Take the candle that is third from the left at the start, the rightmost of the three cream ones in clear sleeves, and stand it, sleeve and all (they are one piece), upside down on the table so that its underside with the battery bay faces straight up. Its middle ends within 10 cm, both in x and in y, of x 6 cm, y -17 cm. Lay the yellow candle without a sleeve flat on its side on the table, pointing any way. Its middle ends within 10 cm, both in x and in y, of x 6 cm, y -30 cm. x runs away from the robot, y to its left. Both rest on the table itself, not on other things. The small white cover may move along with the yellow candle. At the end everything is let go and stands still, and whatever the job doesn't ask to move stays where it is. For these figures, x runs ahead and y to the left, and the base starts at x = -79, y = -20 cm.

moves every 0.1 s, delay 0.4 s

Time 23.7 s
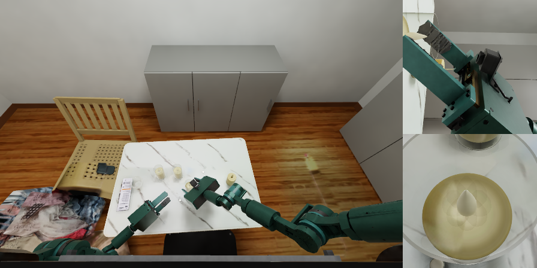C554 R485726332450572549571500571080e571629265 L462709312570501571500400501080e402639254 E500554

R499500500500500501460
R500500500501500500460
R500501500500500500460
R500501500500500500460
R500501500500500500460
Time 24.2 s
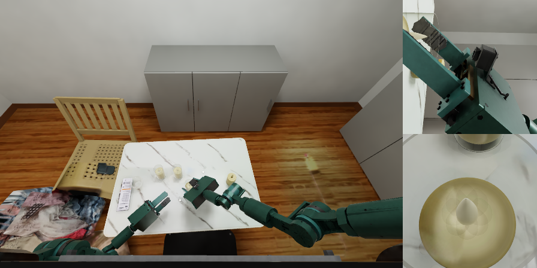C554 R484727333450571549571501571059e569628267 L462709312570501571500400501080e402639254 E500554

R500500500500500500460
hold
hold
hold
hold
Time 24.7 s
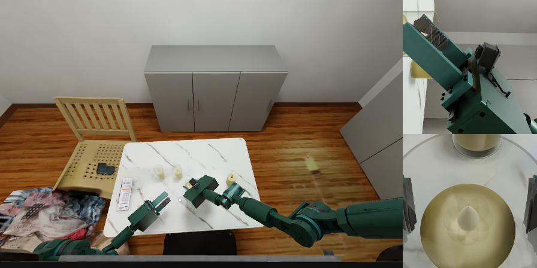C554 R484726334450570550571500571052e569628267 L462709312570501571500400501080e402639254 E500554

R504493499499501502490 L506495500
R508486497498502504490 L511490500
R511487496496504509490 L512487501
R511490495494506514490 L514487501
R512491497494506515490 L513488501
R512491498494506515490 L512489501
